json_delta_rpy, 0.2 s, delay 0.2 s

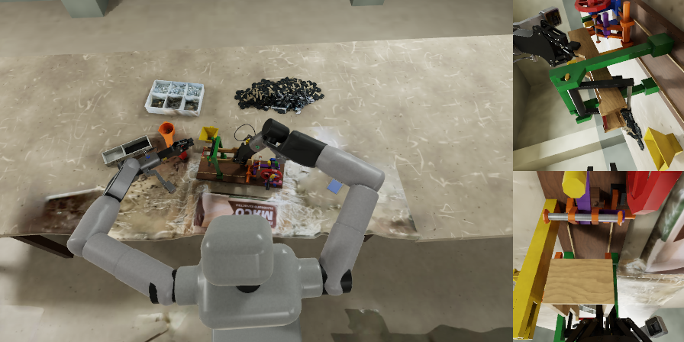R 482 41 145, 11 59 -80, -99 17 -1, 6. L 566 222 151, 52 -85 -6, 17 17 -97, 20. Camera -122 -22 1145, 48 -1 -88, -5 -100 -1

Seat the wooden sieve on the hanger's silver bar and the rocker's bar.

{"right": {"position": {"x": -2.2, "y": -9.5, "z": 0.1}, "rotation": {"roll": 1.3, "pitch": -0.4, "yaw": -0.1}, "grip": 0.00}}
